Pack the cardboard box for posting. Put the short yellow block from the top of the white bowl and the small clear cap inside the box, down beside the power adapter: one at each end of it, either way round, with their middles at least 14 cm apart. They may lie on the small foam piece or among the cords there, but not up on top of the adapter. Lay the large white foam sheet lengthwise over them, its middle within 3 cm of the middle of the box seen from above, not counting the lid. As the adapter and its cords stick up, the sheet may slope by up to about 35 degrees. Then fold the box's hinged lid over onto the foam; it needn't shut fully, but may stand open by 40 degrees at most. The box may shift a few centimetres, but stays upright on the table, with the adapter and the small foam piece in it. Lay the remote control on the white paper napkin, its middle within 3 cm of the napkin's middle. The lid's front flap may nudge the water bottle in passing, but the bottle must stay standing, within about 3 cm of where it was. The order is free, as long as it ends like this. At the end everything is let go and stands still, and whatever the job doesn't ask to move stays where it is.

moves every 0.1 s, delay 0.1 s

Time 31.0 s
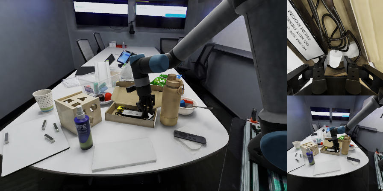C526 R511606402523596481562500578036

R484454504501488503500
R476439502502477507500
R462446480503465510500
R451457459503457512500
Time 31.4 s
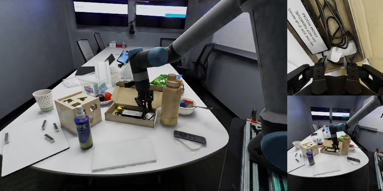C526 R507595402522596484553502585036

R442473439504453513500
R437486425504452513500
R437494421504453513500
R439499419503455512500
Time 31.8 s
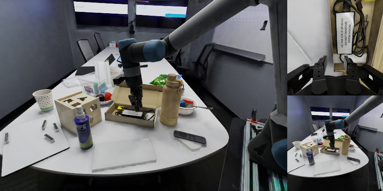C526 R493590388516599494517503598036

R449500431502462510500
R458502442502469508500
R472502460501479506500
R482502475501487504500
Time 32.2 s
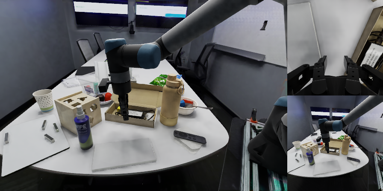C526 R481590373509600500487501599036

R490501486500493502500
R495501493500497501500
R497501496
R498501498
